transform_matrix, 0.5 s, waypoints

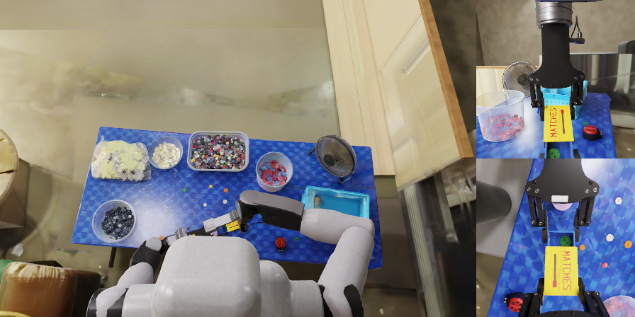R 255 -42 168, -2 9 -100, 97 26 0, 42. L 239 22 127, 26 -96 -9, -97 -26 0, 37. Camera 58 -22 1419, 34 -2 -94, -2 -100 1
right matrix: -0.259 0.966 -0.024 0.255 0.962 0.260 0.087 -0.042 0.091 -0.001 -0.996 0.168; gripper: 0.042
left matrix: 0.020 -0.965 0.261 0.239 -0.088 -0.262 -0.961 0.022 0.996 -0.004 -0.090 0.127; gripper: 0.037

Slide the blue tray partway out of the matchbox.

right matrix: -0.258 0.966 -0.023 0.255 0.962 0.259 0.087 -0.042 0.090 0.000 -0.996 0.168; gripper: 0.000
left matrix: 0.020 -0.965 0.260 0.237 -0.088 -0.261 -0.961 0.030 0.996 -0.003 -0.090 0.122; gripper: 0.000
